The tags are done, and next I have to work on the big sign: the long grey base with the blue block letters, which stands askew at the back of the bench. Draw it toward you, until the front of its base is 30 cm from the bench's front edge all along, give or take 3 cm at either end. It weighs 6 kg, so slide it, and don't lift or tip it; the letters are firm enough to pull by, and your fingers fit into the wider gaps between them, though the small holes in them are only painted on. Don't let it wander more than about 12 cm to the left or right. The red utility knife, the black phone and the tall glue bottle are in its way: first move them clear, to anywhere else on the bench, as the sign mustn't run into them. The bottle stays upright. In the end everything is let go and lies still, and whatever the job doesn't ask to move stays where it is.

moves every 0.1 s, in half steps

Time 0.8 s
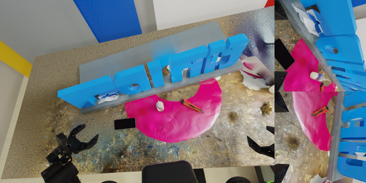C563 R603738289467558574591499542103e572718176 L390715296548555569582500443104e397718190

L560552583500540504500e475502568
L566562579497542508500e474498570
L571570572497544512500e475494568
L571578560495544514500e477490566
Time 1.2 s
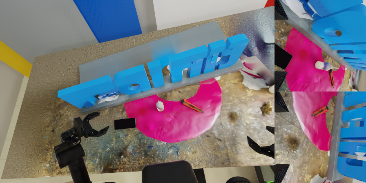C563 R603738289467558574591499542103e572718176 L404729311562560551561504421104e392718203

L567584545493544515500e479488565
L560588531493544517500e479484561
L549590518490542519500e482482555
L536592505490538519500e482482549
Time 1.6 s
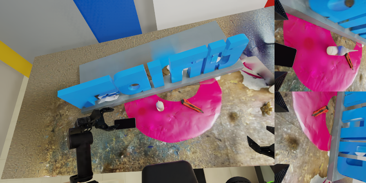C563 R603738289467558574591499542103e572718176 L415745316566569529536506407104e388715214

L524586496490534519500e485480543
L511580487488530519500e485482537
L503568482491526517500e487482531
L495554484493520513500e490486523
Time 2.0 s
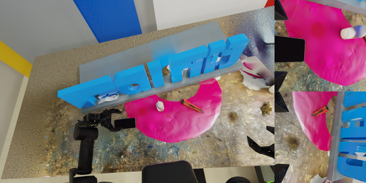C563 R603738289467558574591499542103e572718176 L418763313560579508511502401104e385712221

L493540485493514509500e493490517
L495524492495508508500e495492512
L496508498e498496506
hold
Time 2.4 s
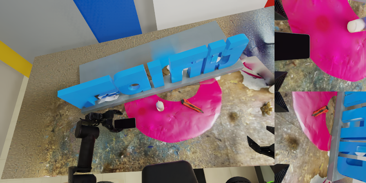C563 R603738289467558574591499542103e572718176 L417767312557582503506500400104e384710223

hold
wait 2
R496504506e502502504
R482512521500496504500e503510516
R462522543499492508500e507518533
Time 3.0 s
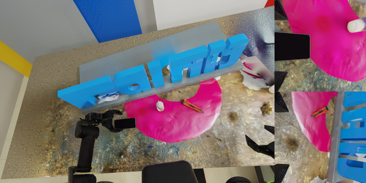C563 R600740291465558573590501543103e573719178 L417767312557582503506500400104e384710223

R441530566499488512500e510526549
R419536580499484512500e511530563
R402538593497482512500e512532573
R386538597495478510500e513530585
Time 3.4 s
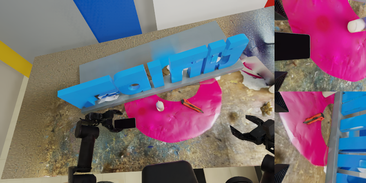C563 R584748307453557568585509552103e575725191 L417767312557582503506500400104e384710223

R374536598494474506500e513528593
R366534594494472500500e512522597
R365528586494470496500e512516597
R372528572493470489500e510508597
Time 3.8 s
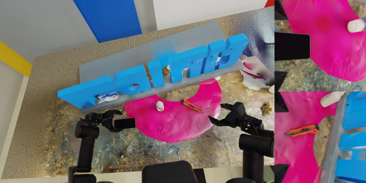C563 R559756325442561554574511566103e577729209 L417767312557582503506500400104e384710223

R385526561493472483500e509502593
R398524550493474481500e509496585
R419522540496478480500e508492577
R437520531498482480500e507490563
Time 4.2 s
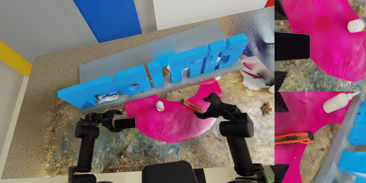C563 R540762334444571542563505577103e579728225 L417767312557582503506500400104e384710223

R454518524497486482500e506490551
R471514518499490486500e505492539
R485508511501494490500e504494522
R496504504e501498510
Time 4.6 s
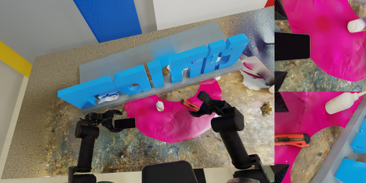C563 R535764337448576538559500581103e580727232 L417767312557582503506500400104e384710223

hold
hold
hold
hold
R504512502498500500467 L500512498
